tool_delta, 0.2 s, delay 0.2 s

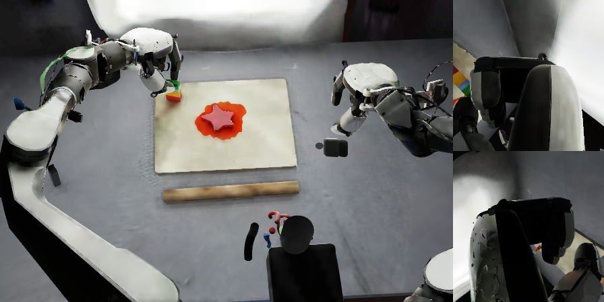R 229 922 553, -74 67 4, -7 -1 -100, 45, tips 43 107 70, 44 38 76, 27 74 5, 42 71 -8, 54 69 -23. L -116 943 639, 37 91 -21, 29 10 95, 12, tips 4 -85 78, 2 -45 79, 20 -69 19, 39 -66 14, 58 -65 9. Camera 1013, 0 89 45, 100 0 0

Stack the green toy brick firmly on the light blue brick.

R500500500500500500504t500500500i500500500 L509502498499505500488t500500500i500500500
